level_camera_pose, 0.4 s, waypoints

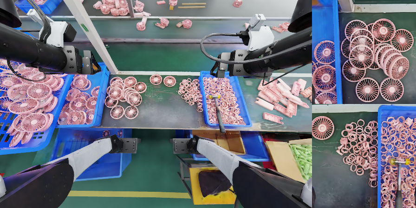R 254 252 217, 1 89 46, 100 0 -2, 98. L -259 249 230, 0 88 48, 100 0 -1, 98. Camera 554, 0 94 35, 100 0 0
R564563304501589546600500498098 L435562308500588548600500499098

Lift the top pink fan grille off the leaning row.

R555569313496588547600500510098
